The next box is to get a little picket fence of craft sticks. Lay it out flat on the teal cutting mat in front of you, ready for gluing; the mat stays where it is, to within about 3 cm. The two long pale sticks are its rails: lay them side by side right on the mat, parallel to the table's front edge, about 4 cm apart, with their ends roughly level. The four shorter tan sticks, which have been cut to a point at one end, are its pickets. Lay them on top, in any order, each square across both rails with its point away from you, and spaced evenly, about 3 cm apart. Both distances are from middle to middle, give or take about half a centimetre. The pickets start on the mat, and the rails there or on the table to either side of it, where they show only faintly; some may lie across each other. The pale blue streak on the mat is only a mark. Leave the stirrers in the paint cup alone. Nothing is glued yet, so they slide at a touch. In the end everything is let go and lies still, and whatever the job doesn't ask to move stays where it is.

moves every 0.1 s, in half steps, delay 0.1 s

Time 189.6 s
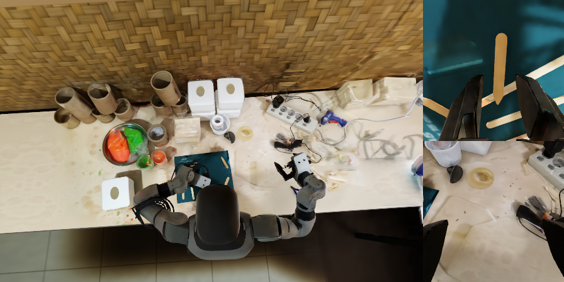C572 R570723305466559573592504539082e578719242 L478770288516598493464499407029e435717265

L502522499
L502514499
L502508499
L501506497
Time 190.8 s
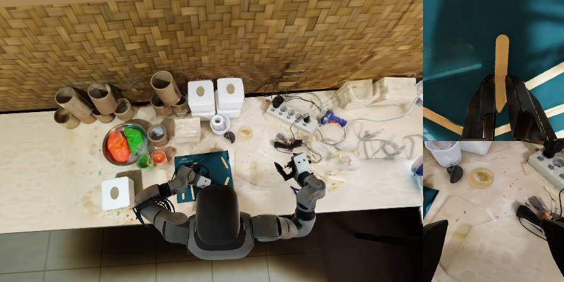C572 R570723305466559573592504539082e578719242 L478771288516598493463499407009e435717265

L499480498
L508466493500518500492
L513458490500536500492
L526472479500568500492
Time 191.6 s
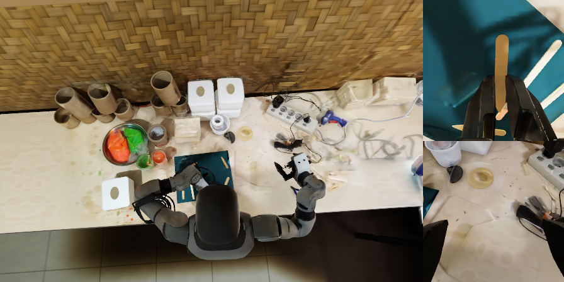C572 R570723305466559573592504539082e578719242 L484766285510599488420500440009e436712270

L505514485496516500492
L501504497
hold
hold
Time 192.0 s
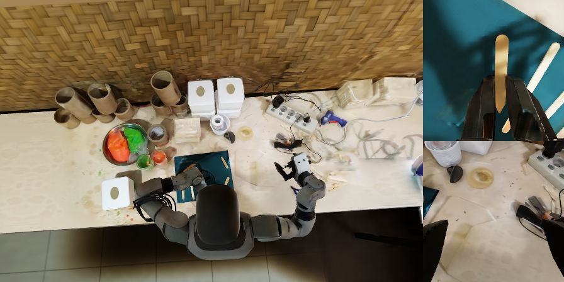C572 R570723305466559573592504539082e578719242 L484768283509598485417499445009e437712271

L505510502500504500492
L506522504
L504520505
L501514502
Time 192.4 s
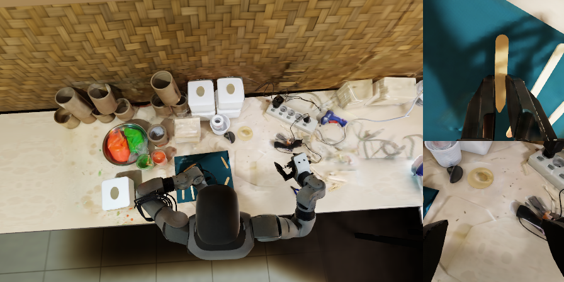C572 R570723305466559573592504539082e578719242 L485770283509598485416499446009e438713272

L499508498
L501506497
L499504498500502500514
L499502498500502500512
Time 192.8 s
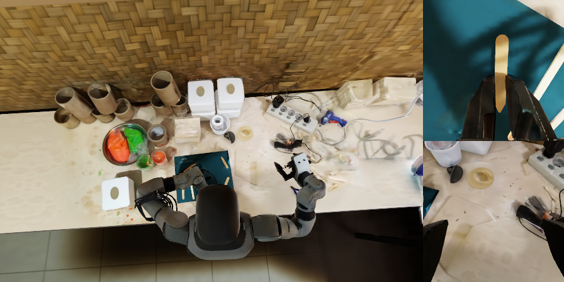C572 R570723305466559573592504539082e578719242 L485771283509598485416499446010e438713272

L501502497499502498509
hold
hold
hold
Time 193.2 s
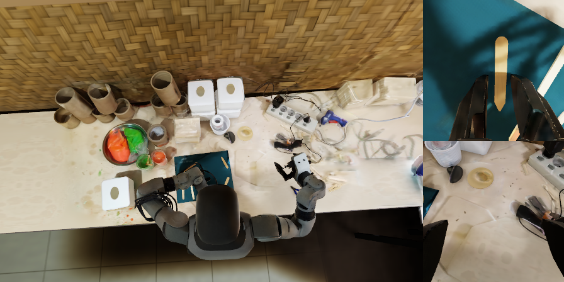C572 R570723305466559573592504539082e578719242 L485771283509598485415500447020e438713272

L500494500
L500490500
L500480500
L500474500e497476510
L477466501500516500509e482458503
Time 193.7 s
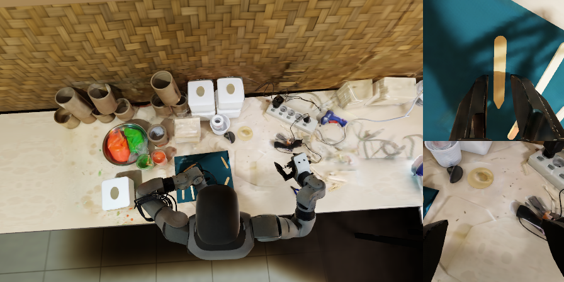C572 R570723305466559573592504539082e578719242 L485769284509599486415500447020e437711271

L453462495498532501509
L423474490496552500506
L408486492497568499500
L416504495497562499500
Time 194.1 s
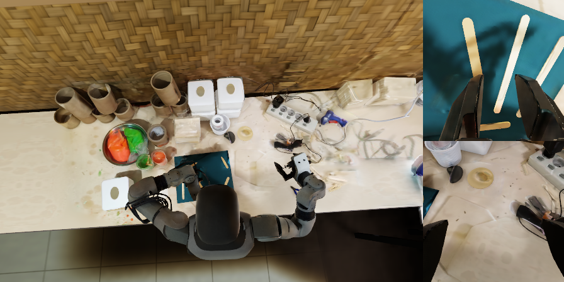C572 R570723305466559573592504539082e578719242 L473764283504599483405499468029e432704269

L433516495497554499500
L464514495497530499500
L480506497500514500500
L494502500
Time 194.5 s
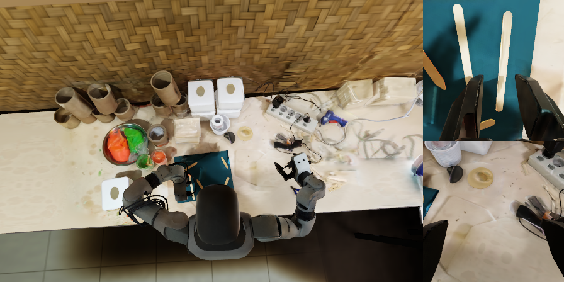C572 R570723305466559573592504539082e578719242 L465766283501598482400500491029e430701267

hold
hold
hold
hold
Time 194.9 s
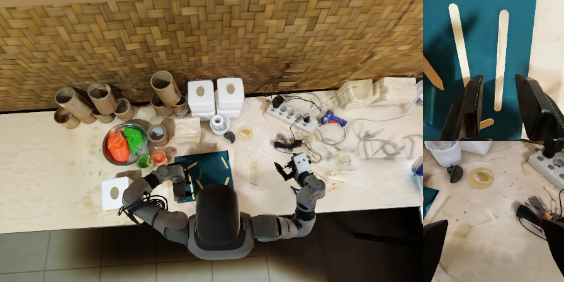C572 R570723305466559573592504539082e578719242 L464766283501599483400500491029e430701267

L498512501498502501500
L496524501498504501500
L496530501
L496530500
L498524501
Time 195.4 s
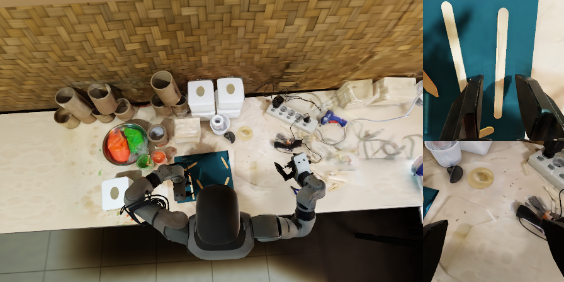C572 R570723305466559573592504539082e578719242 L464770283501598482400499493029e431703267

L498518501
L499510503
L501508502
L500508500
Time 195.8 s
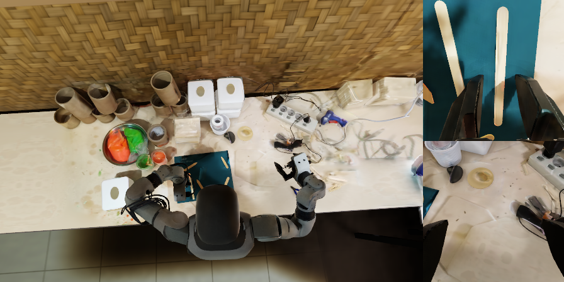C572 R570723305466559573592504539082e578719242 L464771283501598482400500494029e431704268

L500508500
L500508500500500500472
L500508500500498500472
L500500500500500500500
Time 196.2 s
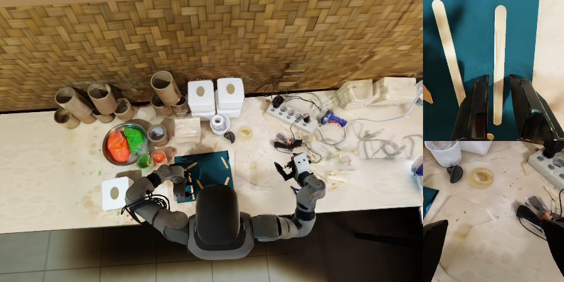C572 R570723305466559573592504539082e578719242 L462771283499598482400498494007e431704268

L500500500500500500511
L497500503501498502511
L494498502501498502509
L496498501
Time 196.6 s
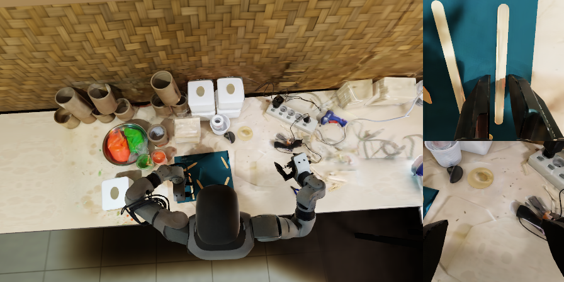C572 R570723305466559573592504539082e578719242 L463771283500598482400499494016e431704267

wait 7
L501502502
L501504502
L501504502
L500504500
